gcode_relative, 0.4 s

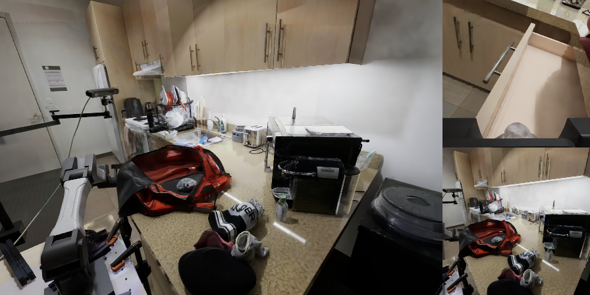R 309 531 109, 90 17 -40, 27 -93 23, 31. Camera 83 -510 689, 63 70 -35, 73 -68 -4

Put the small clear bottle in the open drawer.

G91 G1 X0.9 Y-4.5 Z-20.9 A0.5 B-0.2 C-0.9 S18.4
